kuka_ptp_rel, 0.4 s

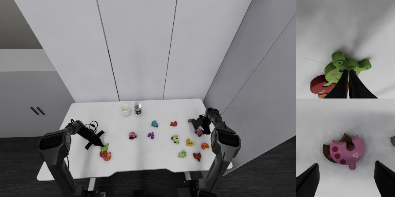R joints -18 116 -80 -3 54 -111, 378 -437 58, 7 -4 -100, 100 6 7, 68. L joints 13 117 -65 -31 65 -9, 303 270 27, -19 -51 -84, 67 -69 27, 0. Camera -81 -15 880, 69 -4 -72, -5 -100 1

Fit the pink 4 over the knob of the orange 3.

R: PTP_REL {A1 0.00, A2 0.07, A3 0.04, A4 -0.03, A5 -0.11, A6 0.00}
R: GRIP(67.0)
